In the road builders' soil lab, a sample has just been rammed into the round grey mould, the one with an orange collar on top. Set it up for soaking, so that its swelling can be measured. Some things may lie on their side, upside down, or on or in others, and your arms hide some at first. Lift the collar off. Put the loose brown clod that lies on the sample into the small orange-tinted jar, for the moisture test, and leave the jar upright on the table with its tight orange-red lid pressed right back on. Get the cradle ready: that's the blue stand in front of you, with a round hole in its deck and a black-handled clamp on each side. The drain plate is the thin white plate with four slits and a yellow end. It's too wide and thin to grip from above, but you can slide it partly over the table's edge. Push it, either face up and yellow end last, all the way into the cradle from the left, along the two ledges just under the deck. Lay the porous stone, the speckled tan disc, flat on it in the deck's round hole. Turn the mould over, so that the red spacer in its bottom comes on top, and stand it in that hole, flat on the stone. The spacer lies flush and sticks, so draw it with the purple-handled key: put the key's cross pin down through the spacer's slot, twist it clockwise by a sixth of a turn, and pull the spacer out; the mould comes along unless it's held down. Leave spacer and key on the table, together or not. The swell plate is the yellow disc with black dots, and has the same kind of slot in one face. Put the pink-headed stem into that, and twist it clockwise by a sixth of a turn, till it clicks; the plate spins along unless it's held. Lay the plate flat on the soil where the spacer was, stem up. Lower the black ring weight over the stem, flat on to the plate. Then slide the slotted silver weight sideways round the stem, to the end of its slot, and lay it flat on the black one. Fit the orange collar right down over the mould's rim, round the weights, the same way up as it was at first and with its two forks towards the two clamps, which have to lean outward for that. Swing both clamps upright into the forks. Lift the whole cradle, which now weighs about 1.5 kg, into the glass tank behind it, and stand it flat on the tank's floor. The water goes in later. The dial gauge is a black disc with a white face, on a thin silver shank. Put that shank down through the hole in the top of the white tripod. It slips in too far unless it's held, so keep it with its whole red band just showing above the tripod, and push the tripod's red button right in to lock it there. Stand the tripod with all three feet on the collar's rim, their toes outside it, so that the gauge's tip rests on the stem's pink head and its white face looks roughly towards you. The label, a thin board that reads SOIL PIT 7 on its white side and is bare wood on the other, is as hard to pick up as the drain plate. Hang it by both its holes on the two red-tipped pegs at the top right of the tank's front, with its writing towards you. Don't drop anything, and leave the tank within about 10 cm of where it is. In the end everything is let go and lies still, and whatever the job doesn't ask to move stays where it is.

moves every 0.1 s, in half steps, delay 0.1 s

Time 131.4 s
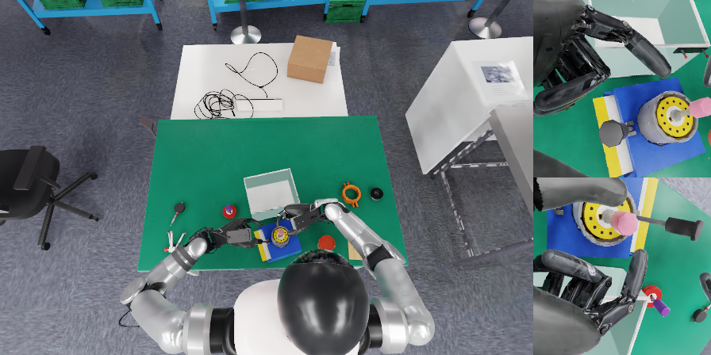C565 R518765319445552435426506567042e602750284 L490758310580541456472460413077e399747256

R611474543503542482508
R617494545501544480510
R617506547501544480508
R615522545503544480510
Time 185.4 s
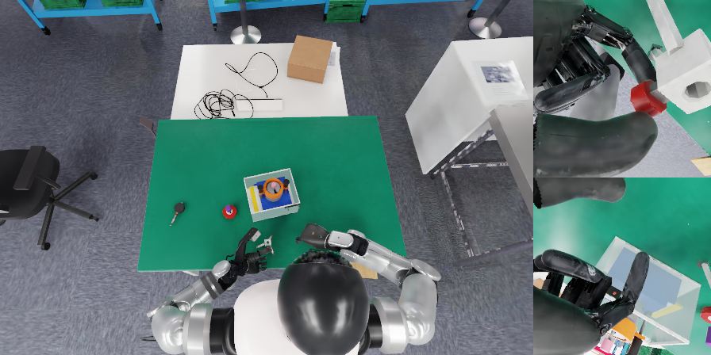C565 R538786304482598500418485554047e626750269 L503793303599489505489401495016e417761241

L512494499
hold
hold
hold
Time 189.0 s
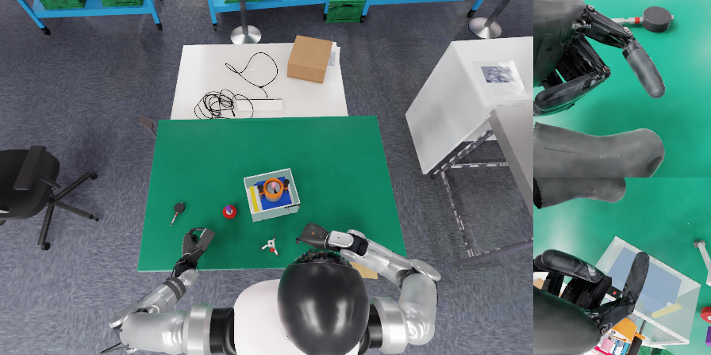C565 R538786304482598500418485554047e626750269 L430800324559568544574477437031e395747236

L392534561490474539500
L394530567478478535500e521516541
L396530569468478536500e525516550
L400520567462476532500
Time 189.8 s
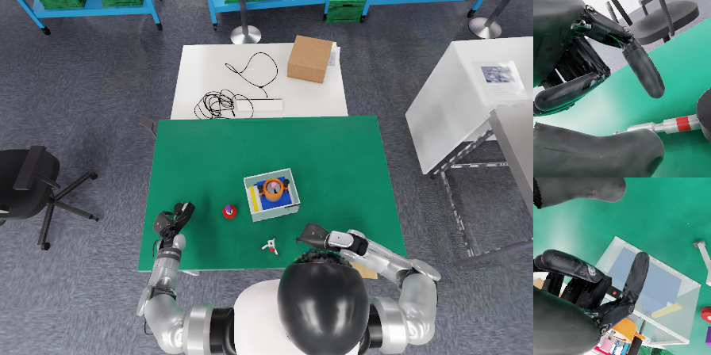C565 R538786304482598500418485554047e626750269 L392812346507598518593500462031e409756253

L495496510
hold
hold
hold
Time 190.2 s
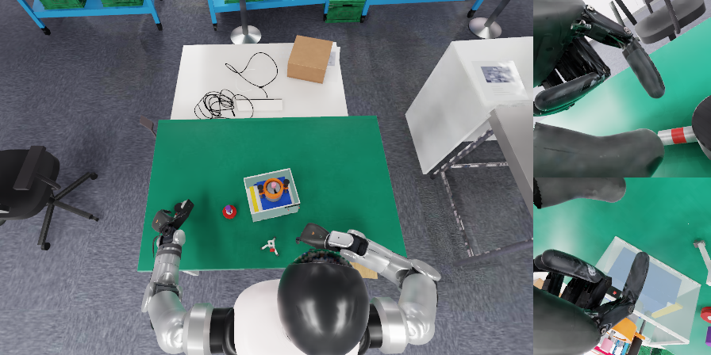C565 R538786304482598500418485554047e626750269 L391812347506598516593500464031e412756256

hold
L500518502
L500534506500502500500
L504538506498502500491
L505532508500500500491
L504522506500500500483e525504518
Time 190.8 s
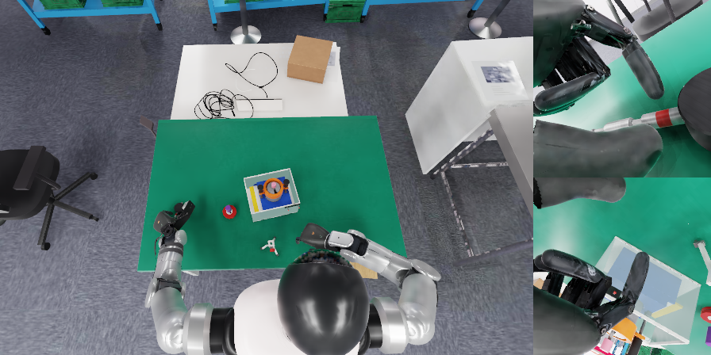C565 R538786304482598500418485554047e626750269 L390818348506598516593500464024e414756260

L504512504500502500488e521506511
L502504502500500498490
L500504500500498498494
L500504498500500500495
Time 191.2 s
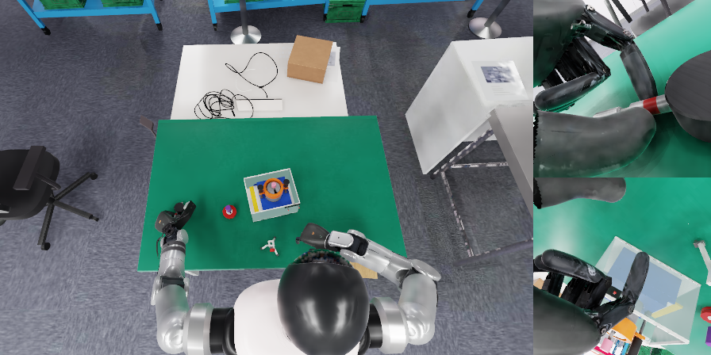C565 R538786304482598500418485554047e626750269 L391820349506598516593500463008e417756262

L502502498500500500495
L502502496498500500495
L502504496
L500504498
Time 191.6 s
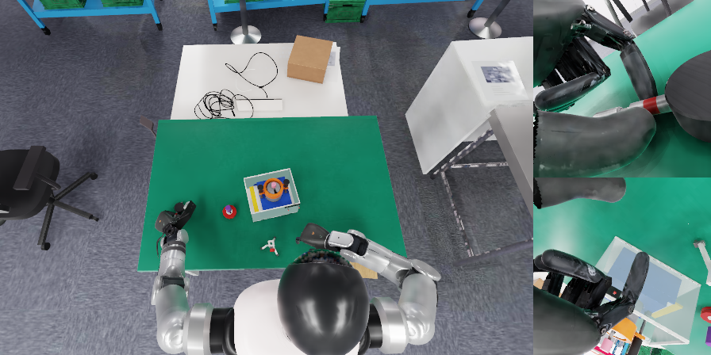C565 R538786304482598500418485554047e626750269 L391820349506598516593500463008e417756262

hold
hold
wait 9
L500484498
L500466498
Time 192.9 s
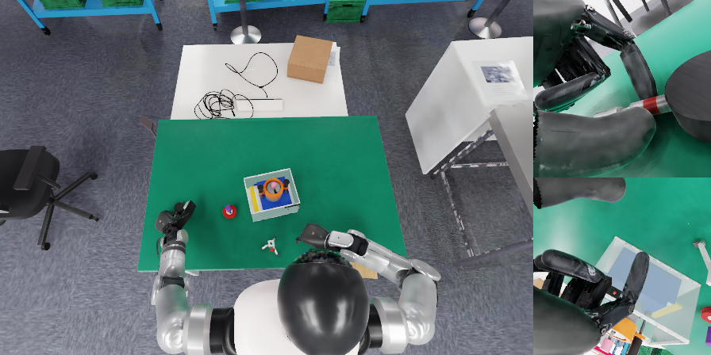C565 R538786304482598500418485554047e626750269 L391820349506599516593500463008e417756262

L498458500
L496464500
L498480500e507508490
L496490502e512506497
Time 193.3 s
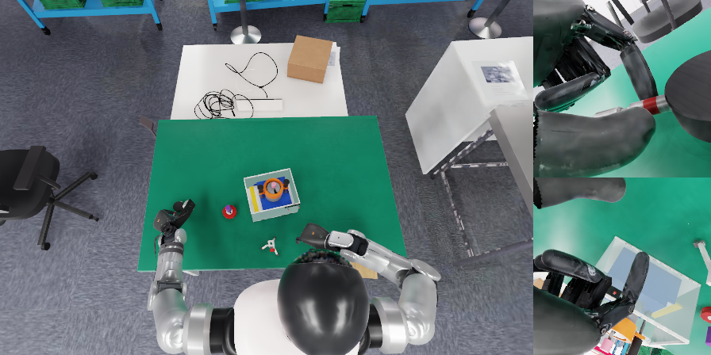C565 R538786304482598500418485554047e626750269 L391814348506599515593500463008e415757258

L502496504
L500496502
L498496502
L498494504
L500496504
L500496502
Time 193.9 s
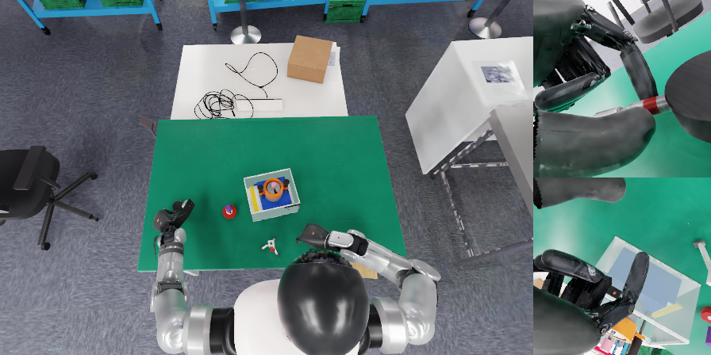C565 R538786304482598500418485554047e626750269 L391813348506599515593500463008e416758258

hold
hold
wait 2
R486472507489498513500 L529484490501512490496
R475444512478496525500 L561466480503524478496
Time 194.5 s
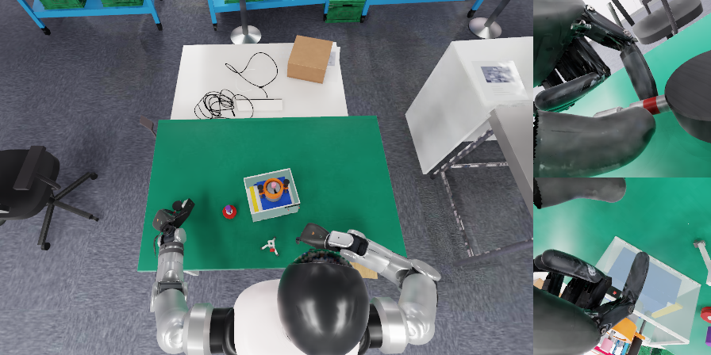C565 R537785304480598498418485554047e626750269 L392812349508598516592499462008e416758256

R463418524472496536500 L584450469506534472496
R458408527467496540500 L598444462506540468496e496512436
R456402531465496542500 L603440457506544466496e501510446
R456402529465494544500 L606440459508542463496
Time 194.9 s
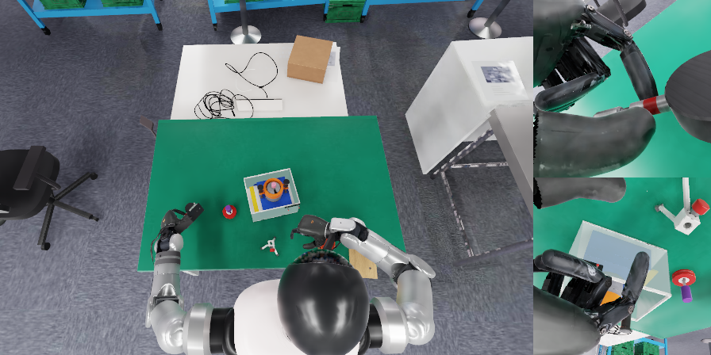C565 R529769307456586474421476556047e621750273 L411802343533593514577481439008e414759246

R454402527463494544500 L606440461506542464496
R454402527463494544500 L604440461506542464496
R457408525467496542500 L604438463508542465496
R461416521468496536500 L604440463506542466496
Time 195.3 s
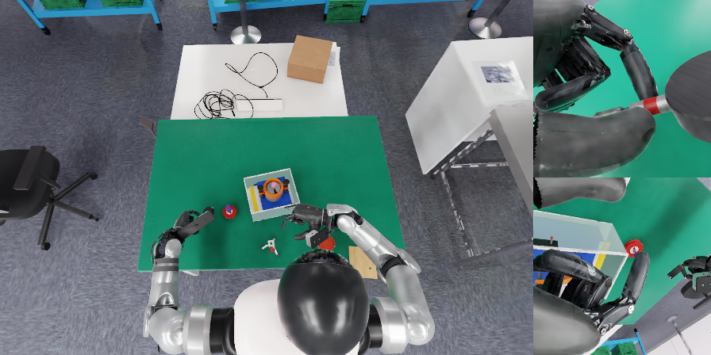C565 R520749312434557452428468561047e611751279 L433789335560580503547467418008e413760240

R469438514478496527500 L608440463506544464496
R477454512485498519500 L608438465506544464496
R488476507493498508500 L610438465508544463496
R496492504 L610438467508544463496
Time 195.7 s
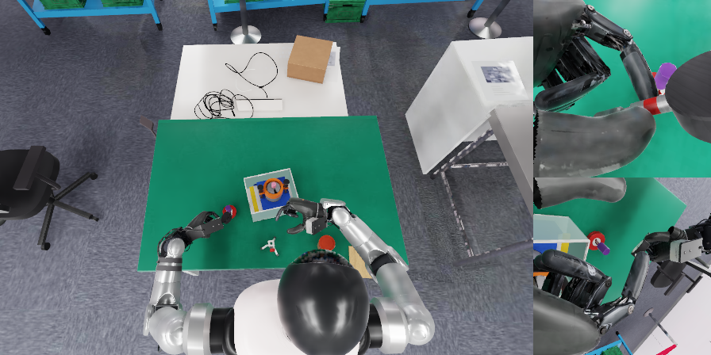C565 R515737314427536443432465565047e603752281 L455776327577561484510463408008e414760241

L610438465506544464496
L610436465506544464496
L612436465508544463496
L612436467508544463496
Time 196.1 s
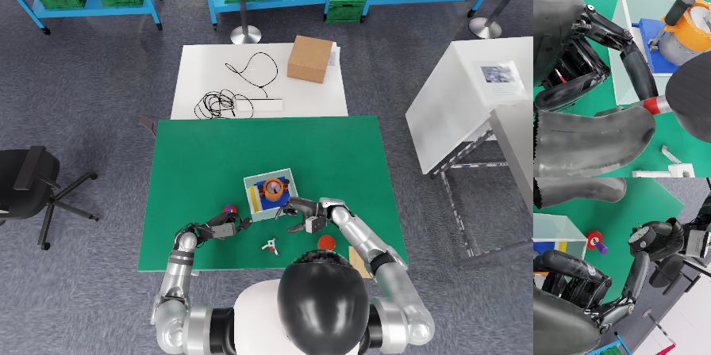C565 R514737315427536442432465565047e602752281 L478764319582541460471470409008e419761248

L606440467506542464496
L600442470506540466496
L577458477504528476496
L555468484503520484496
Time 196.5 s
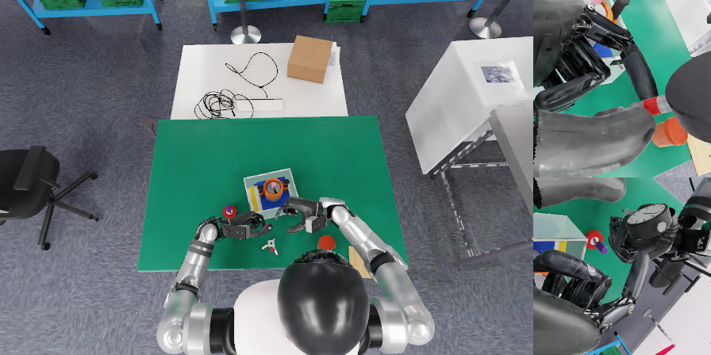C565 R514737315427536442432465564047e602752281 L498752312576523439441484421008e428762257

L526486492501510492496
L508494497
hold
hold
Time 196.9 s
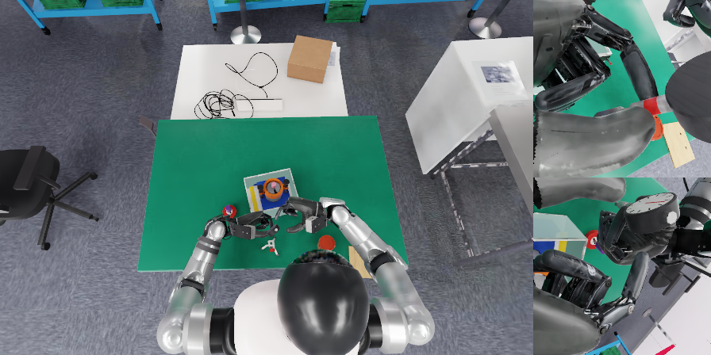C565 R514737315427536442432465564047e602752281 L503749311573520435436488424008e432762260

R488504493
R477508485
R471510478498502500500
R472512476
R475512478
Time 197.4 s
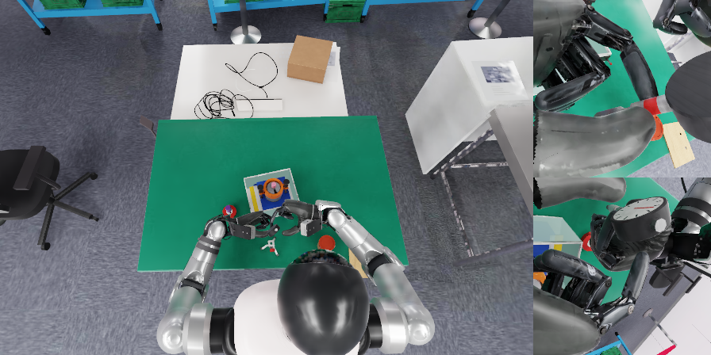C565 R510738312426536443432465565047e600753280 L503749311573520435436489424008e432762260

R477510481500502500500
R487504489500502500460
R496502494500500500460
R500500500500500500483
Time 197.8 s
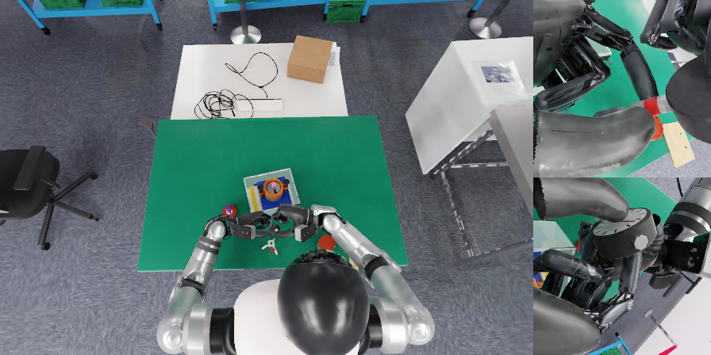C565 R506740309426537443433465565018e598755278 L503749311573520435436489424008e432762260

R500500500500500500487
R500500500500500500487
R500500500500500500487
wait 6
L502500500500500500528
L502500502500500500528
L502500502500500500516
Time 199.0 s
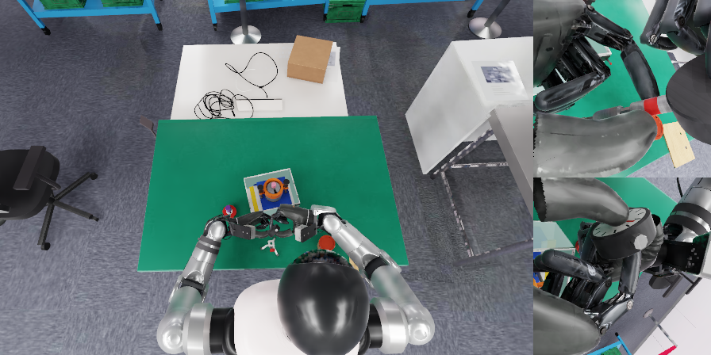C565 R506740309426537443433465565016e598755278 L503749311573520435435489424018e432762260

hold
L481496517
L462492534
L435516544503484516507
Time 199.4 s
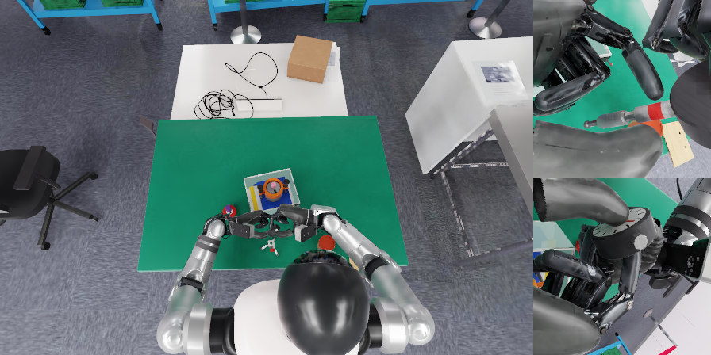C565 R506740309426537443433465565016e598755278 L501749313573520434435489425026e431761261

L420542541504470528507
R498528500494506492490 L411562526507466544514e425490461
R496558502489512483490 L413568512509468554512e423486457
R494590498482518473490 L457570483521476551522
